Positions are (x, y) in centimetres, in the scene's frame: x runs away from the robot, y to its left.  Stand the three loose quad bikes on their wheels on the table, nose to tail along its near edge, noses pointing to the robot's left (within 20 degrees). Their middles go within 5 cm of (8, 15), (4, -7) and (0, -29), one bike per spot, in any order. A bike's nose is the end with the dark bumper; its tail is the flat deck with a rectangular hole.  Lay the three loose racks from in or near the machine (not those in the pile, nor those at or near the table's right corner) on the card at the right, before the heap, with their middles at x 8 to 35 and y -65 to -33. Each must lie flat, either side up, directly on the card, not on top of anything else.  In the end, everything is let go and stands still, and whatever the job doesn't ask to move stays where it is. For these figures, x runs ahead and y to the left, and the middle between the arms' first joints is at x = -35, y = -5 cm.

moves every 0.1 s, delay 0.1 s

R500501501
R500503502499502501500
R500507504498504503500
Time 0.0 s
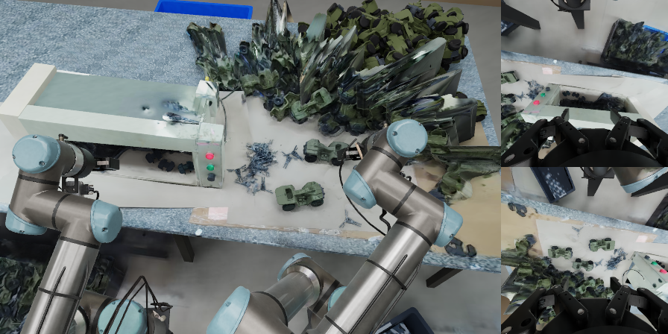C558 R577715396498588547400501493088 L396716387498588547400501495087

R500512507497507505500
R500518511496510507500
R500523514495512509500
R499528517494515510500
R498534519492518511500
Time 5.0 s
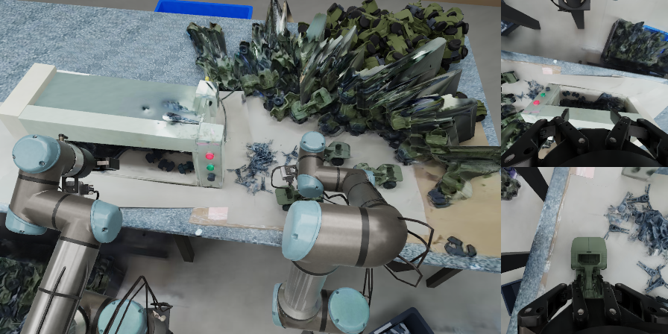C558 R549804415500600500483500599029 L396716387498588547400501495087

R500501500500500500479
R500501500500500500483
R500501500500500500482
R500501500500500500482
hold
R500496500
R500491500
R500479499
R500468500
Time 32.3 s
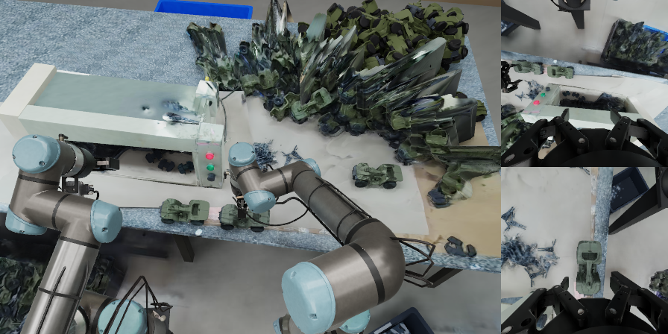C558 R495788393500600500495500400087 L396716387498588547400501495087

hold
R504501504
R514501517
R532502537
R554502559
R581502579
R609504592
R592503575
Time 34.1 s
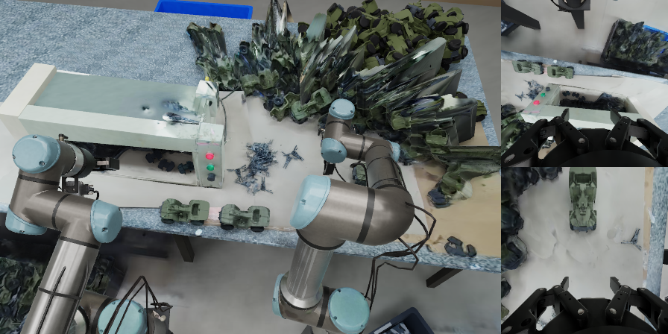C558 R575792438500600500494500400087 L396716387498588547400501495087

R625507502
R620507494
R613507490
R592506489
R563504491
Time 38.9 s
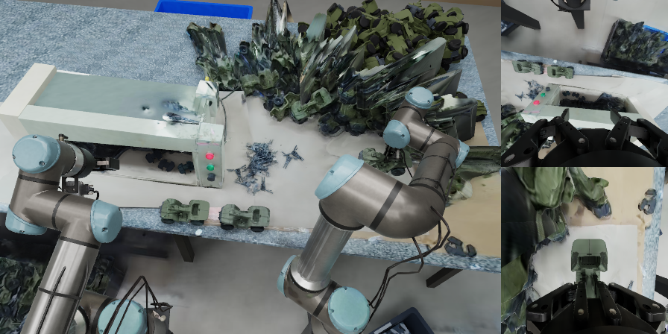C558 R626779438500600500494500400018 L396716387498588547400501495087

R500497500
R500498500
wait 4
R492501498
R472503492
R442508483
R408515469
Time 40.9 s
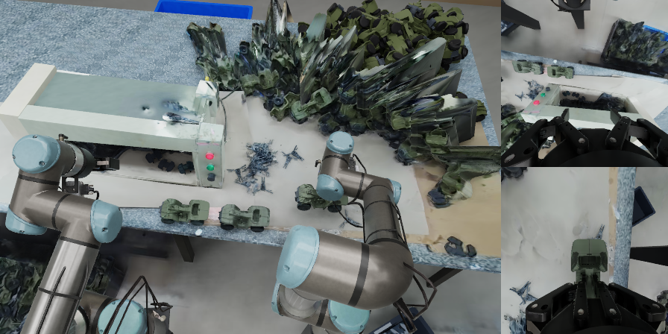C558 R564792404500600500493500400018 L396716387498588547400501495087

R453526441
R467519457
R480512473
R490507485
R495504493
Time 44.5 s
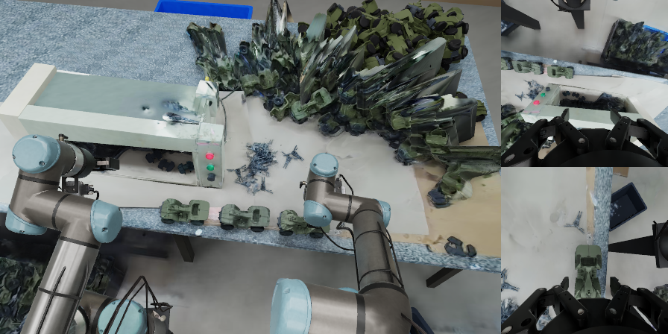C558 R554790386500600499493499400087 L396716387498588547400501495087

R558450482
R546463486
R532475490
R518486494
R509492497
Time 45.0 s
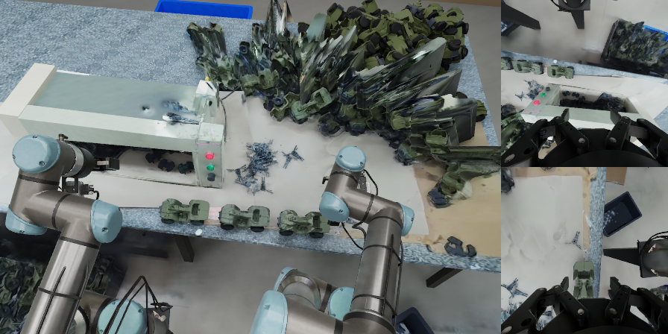C558 R568776381500600499493499400087 L396716387498588547400501495087

R505496499
R502497500
R501498500
R501499501
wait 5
R507497501
R522493501
R545488500
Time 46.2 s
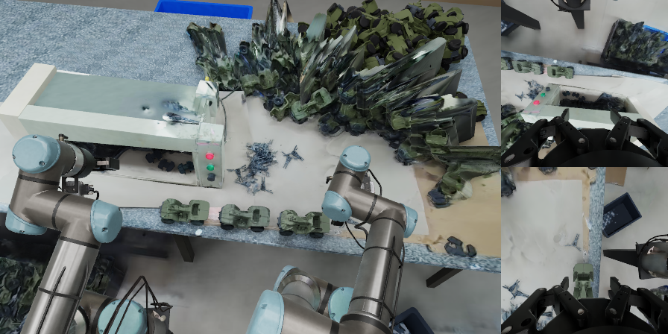C558 R570775381500600500493500400087 L396716387498588547400501495087

R571482496
R594476489
R609472479
R615470468
R610470460
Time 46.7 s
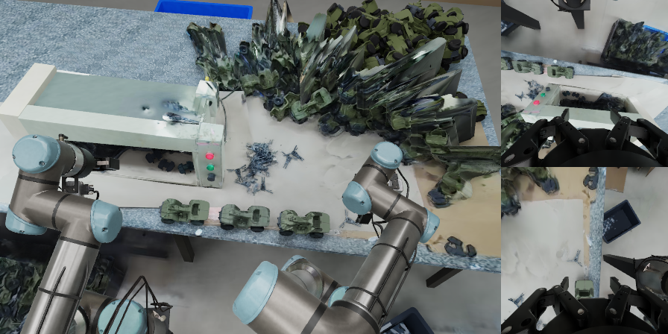C558 R591770380500600500493500400087 L396716387498588547400501495087

R596473457
R572479462
R547486472
R527492482
R513496490
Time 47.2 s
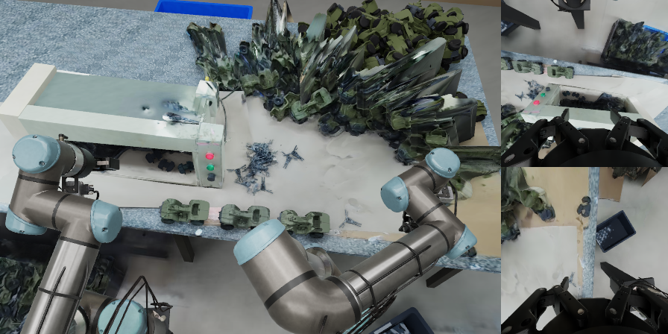C558 R618762369500600500493500400087 L396716387498588547400501495087

R506498495
R502499498
hold
hold
hold
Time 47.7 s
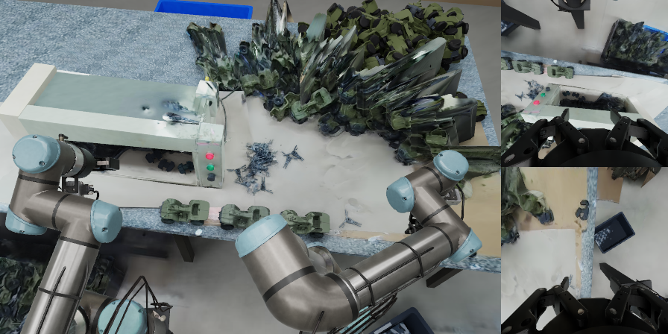C558 R620762368500600500493500400087 L396716387498588547400501495087

hold
L500502503
L501507510501499501500
L501515521502497501500
L502526534503495502500
L504537546504493503500
L505549555505492503500
L506559561506490504500
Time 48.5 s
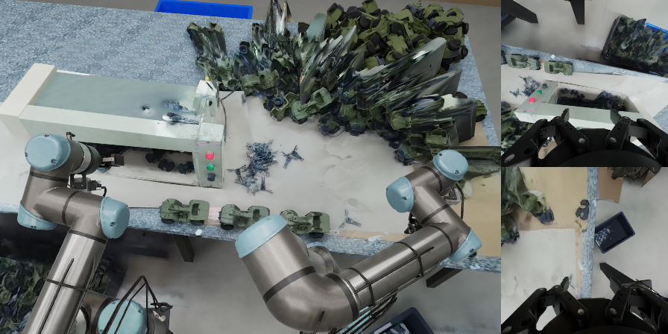C558 R620762368500600500493500400087 L396721394495587549400499492087

L506569564507489504500
L505576563508488504500
L505582558509487504500
L503585551510487504500
L501586542511486504500
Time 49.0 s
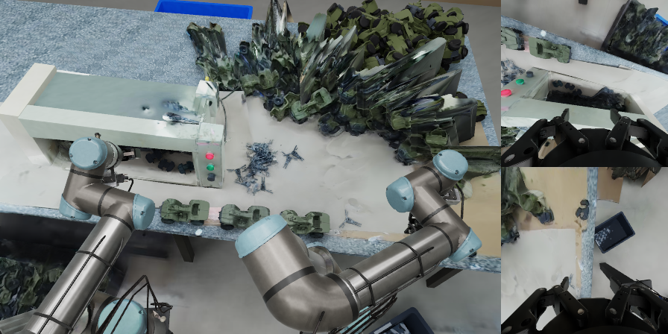C558 R620762368500600500493499400087 L398741413486583554402496480087

L499585533512486503500
L497581523512486503500
L494575513512487502500
L492567505512488502500
L491558498511489502500
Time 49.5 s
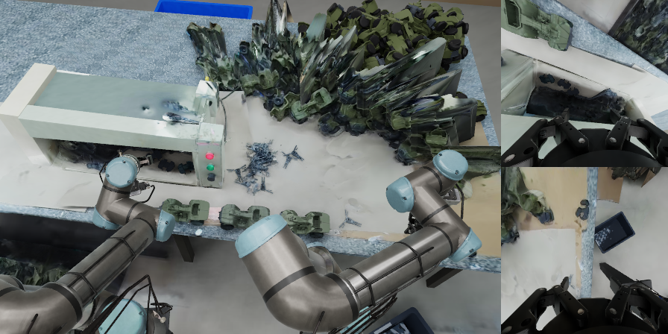C558 R620762368500600499493499400087 L397768423474575561407496465087

L490549494511490501500
L490540491509491501500
L491530491508493501500
L493521492506495500500
L495513495504497500500
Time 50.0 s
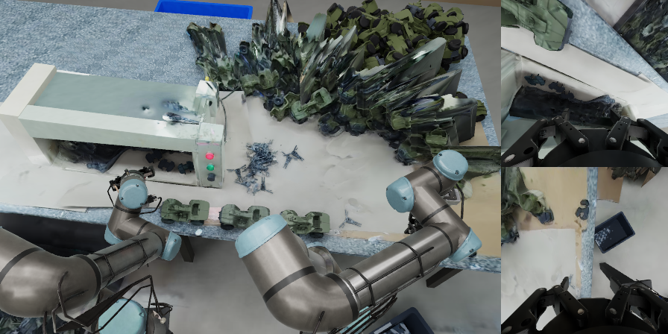C558 R620762368500600499493499400087 L395780422468569565410499456087

L497508497
L498504498
L499502499
hold
L502502505
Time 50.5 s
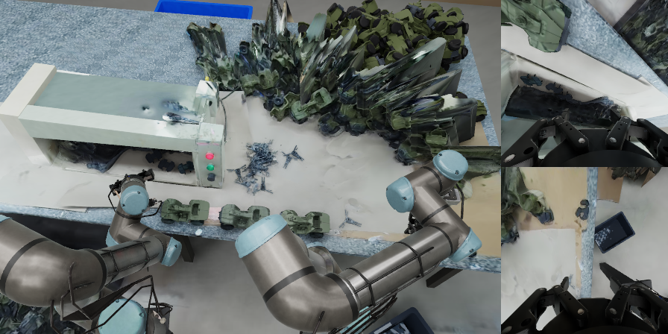C558 R620762368500600499493499400087 L394783421466567566411500455087

L507507520
L514515541
L521526563
L525540580
L526555589
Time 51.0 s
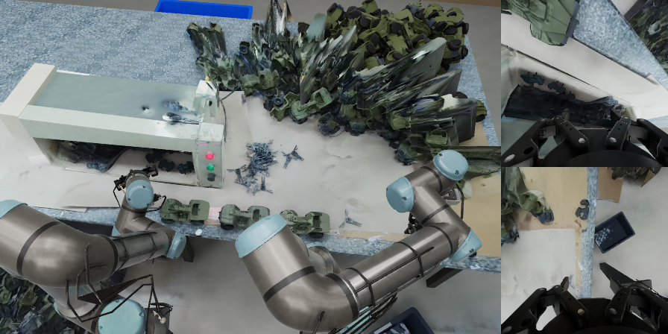C558 R620762368500600499493499400087 L398787431466567566411500455087

L524565589
L519568579
L514558561
L508542540
L504526524
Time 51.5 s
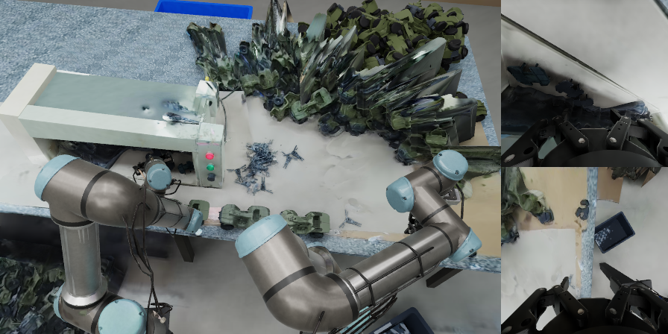C558 R620762368500600499493499400087 L403803453466567566411500455087

L502514512
L501507506
L500503503
L500502502
hold
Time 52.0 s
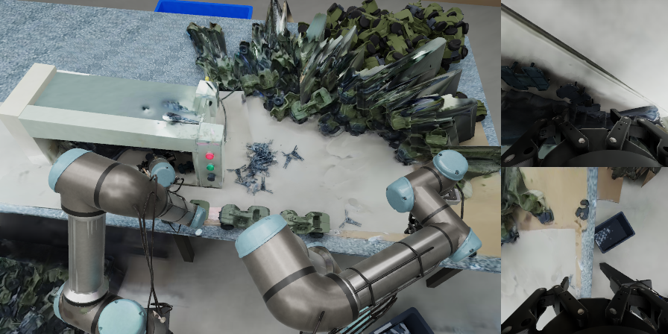C558 R620762368500600499493499400087 L404808457466567566411500455087

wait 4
L498502503500502500500
L497504505500503500500
L497504505500503500500
L497505506500504500500
L497506507500504500500
L497506507500504500500
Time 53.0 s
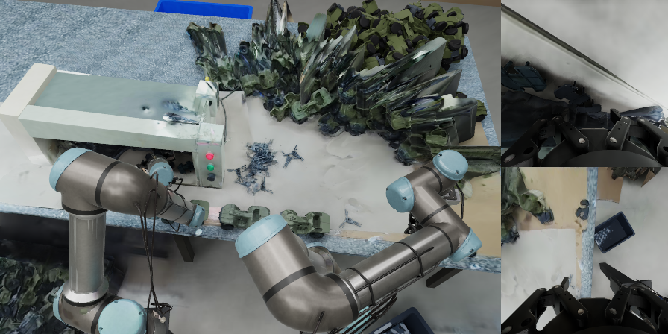C558 R620762368500600499493499400087 L404809459468567567410500457087

L497506507500504500500
L497506506
L497506506
L497505506
L498505505
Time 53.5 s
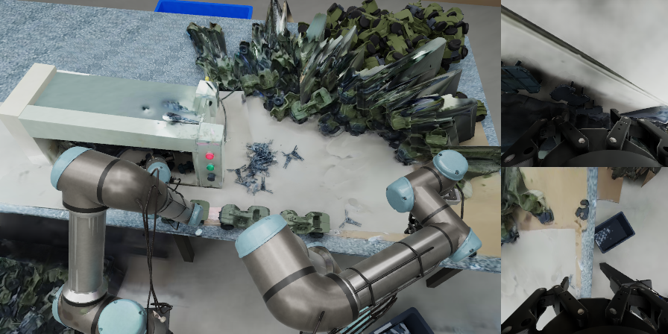C558 R620762368500600499493499400087 L403811461471567568408500460087

L498505505
L499504504
L499503504
L499503503
L499503503
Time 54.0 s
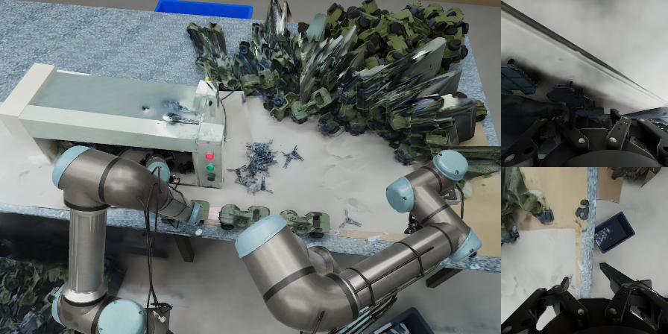C558 R620762368500600499493499400087 L402812462471567568408500461087

L498503503
L498503503
L498503503
L499503503
L499503503
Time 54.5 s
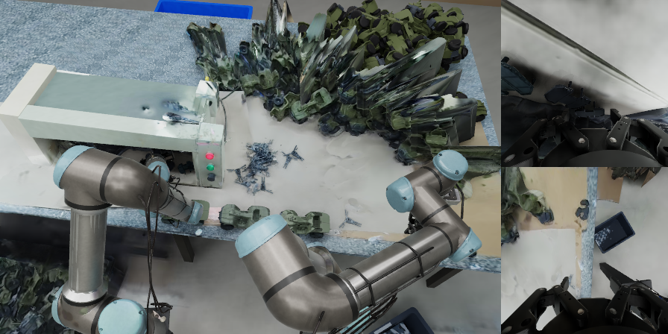C558 R620762368500600499493499400087 L402813463471567568408500461087

L499503503
L499502502
L499501502
L499501502
L499501502
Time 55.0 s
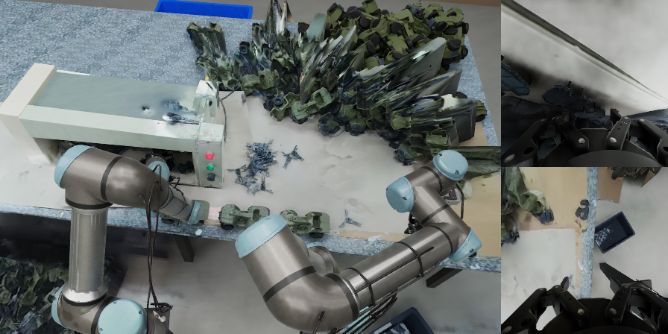C558 R620762368500600499493499400087 L401814464471567568408500461087

L499501501500500500460
L500502501500500500460
L500501500500500500460
hold
L500500500500500500460
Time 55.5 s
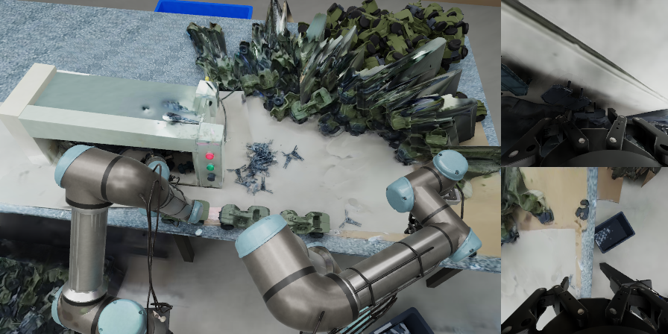C558 R620762368500600499493499400087 L401814464471567568408500461072

L500500500500500500460
L500500500499500500460
L500495498499500500460
L500489495
L499479484
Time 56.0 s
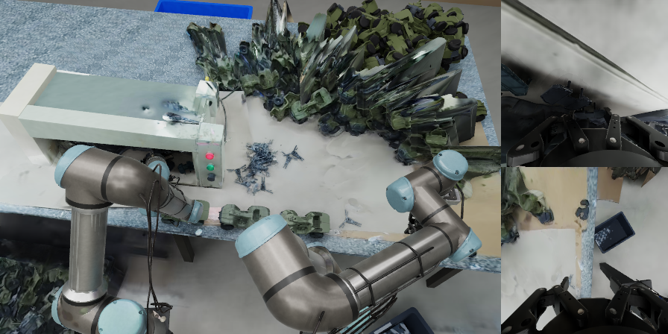C558 R620762368500600499493499400087 L401814464471567568408500461064

L498470474
L499459459500508500490
L499451447501516500490
L507445440501524500490
L514441437501529500490
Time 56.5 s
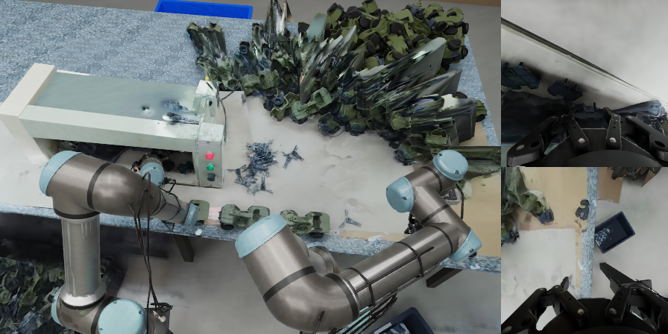C558 R620762368500600499493499400087 L401805456475567569406500466064

L529440440501532500490
L542441444500534500490
L537456458500526500490
L545458462500527500490
L551459464500527500490
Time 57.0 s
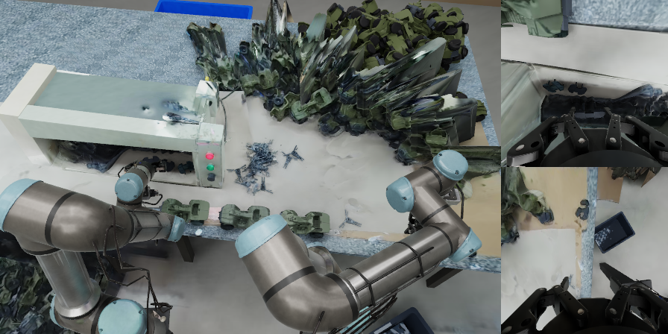C558 R620762368500600499493499400087 L409788439497567574400500496064

L559456463500530500490
L566452461500532500490
L569451460500534500490
L554462468501526500490
L554462468501526500490
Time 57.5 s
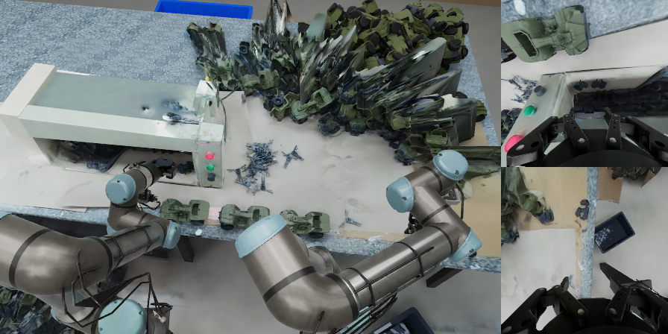C558 R620762368500600499493499400087 L426775429520567571404500526064

L555461467500525500490
L561457464500527500490
L566452462500521500490
L552462470500515500490
L552461469500509500490
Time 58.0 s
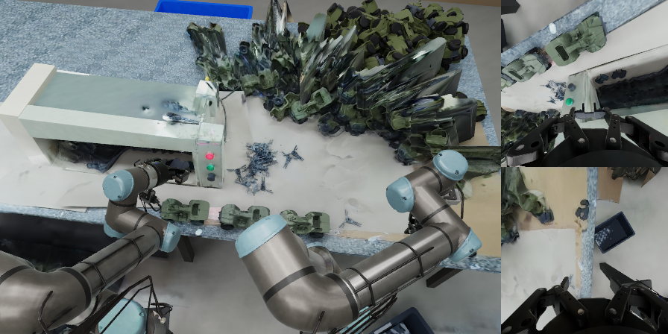C558 R620762368500600499493499400087 L444763419537567564414500550064

L553460469500504500490
L559456466
L564452463
L567450461
L551461470
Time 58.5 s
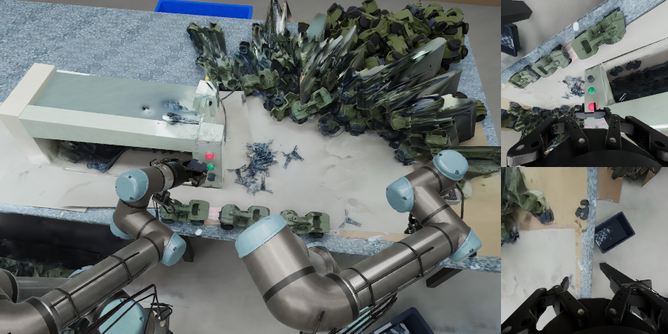C558 R620762368500600499493499400087 L461750410541567562416500555064

L535472479
L519484487
L509491493
L504496496
L502498498
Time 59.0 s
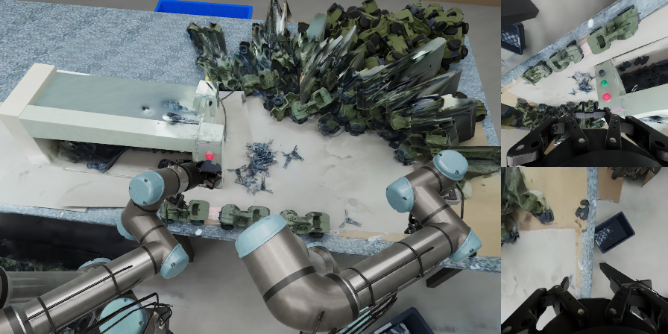C558 R620762368500600499493499400087 L471742403541567562416500555064

L501499499
hold
L503498501
L511496506500502500490
L524494513500504501490
L540492522499507501490
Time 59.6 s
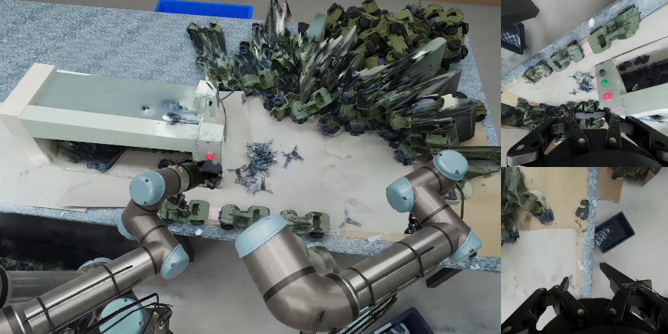C558 R620762368500600499493499400087 L473742404541567562417500555064

L557492532499509501490
L574494543499512501490
L589499552499514501490
L602507562499516502490
L612518569499518502490
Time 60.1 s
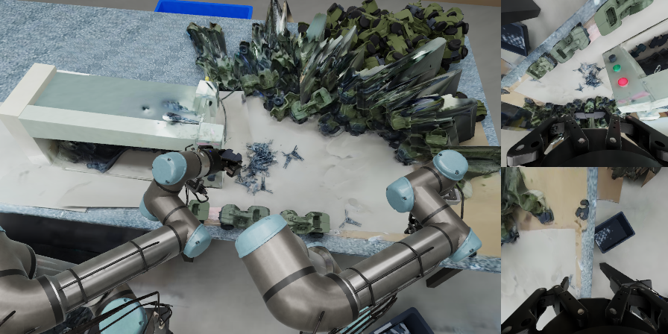C558 R620762368500600499493499400087 L490740414546568557423500563063

L588518555499514501490
L592530560499515501490
L596543563499516500490
L604559570499518500490
L583551556499515500490
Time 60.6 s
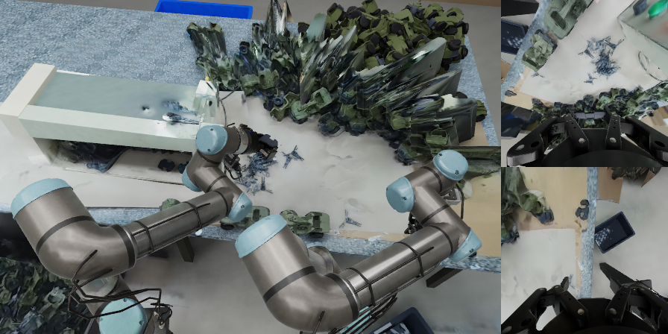C558 R620762368500600499493499400087 L520747432554570548434500575063

L584564558500516500490
L583576558500516499490
L564563545500513499490
L565576546500514499490
L563586545501514499490
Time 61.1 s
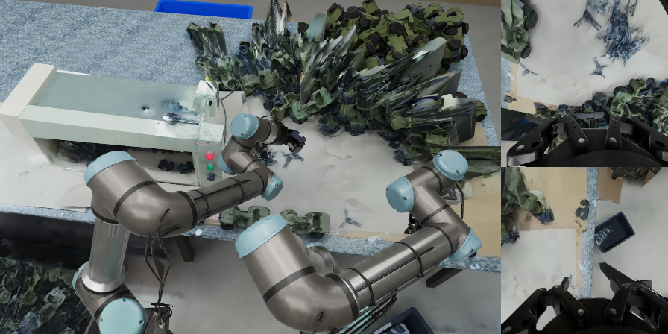C558 R620762368500600499493499400087 L545765450561570538447500585063

L562598544501515498490
L558604541501515498490
L550603535501514498490
L540594528501512498490
L530580521501510498490
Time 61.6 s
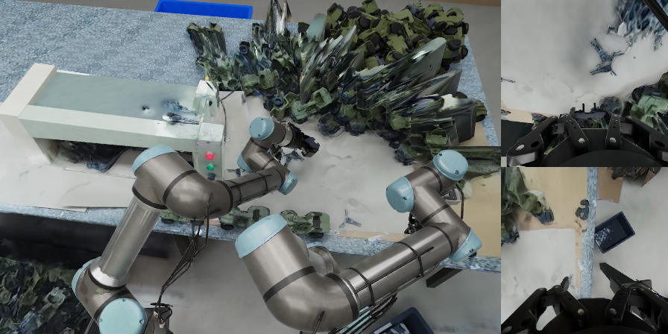C558 R620762368500600499493499400087 L563793462567568529461500592063

L520560514501507498490
L512539509500505499490
L506523505
L503512503
L501506501
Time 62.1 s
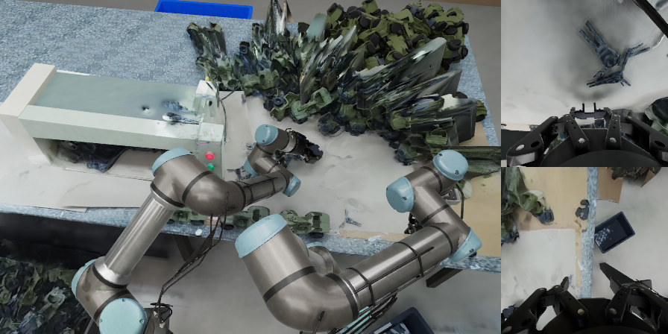C558 R620762368500600499493499400087 L569810467570567524467500595063

L500504500
L500502500
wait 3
L500506500
L500510500
L500513500
L500513500
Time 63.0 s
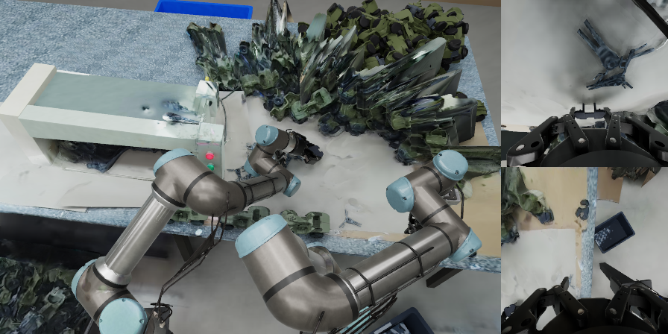C558 R620762368500600499493499400087 L569812467570567523468500595063

L500512500501500500524
L500510500501500500524
L500507500501500500524
L500505500500500500524
L500503500500500500524
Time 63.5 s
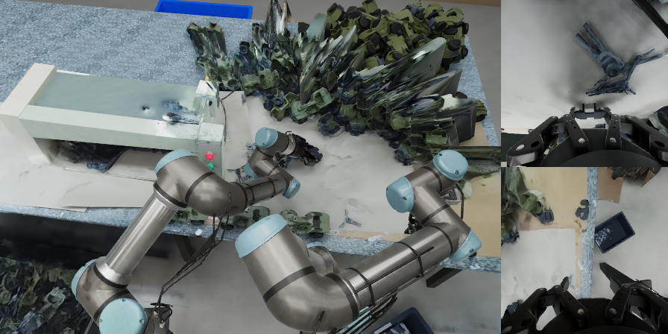C558 R620762368500600499493499400087 L569815467570567524468500595071

L500502500500500500510
L500494500
L500487500
L498472498501493497500
L496457496503485493500
L484445484503486493500
